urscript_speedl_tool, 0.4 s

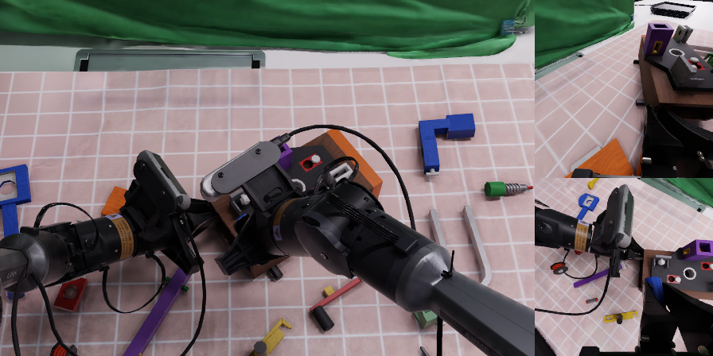R -18 726 346, -36 85 38, 77 4 64, 23. L -79 819 414, 71 51 49, 57 0 -82, 7. Camera 861, 0 87 49, 100 0 0

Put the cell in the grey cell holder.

speedl(in_tool([0.020, 0.027, 0.029, -0.08, -0.07, 0.09]), a=5) # right
rq_move(255) # right
speedl(in_tool([0.000, 0.000, 0.000, 0.00, 0.00, 0.00]), a=5) # left
rq_move(255) # left
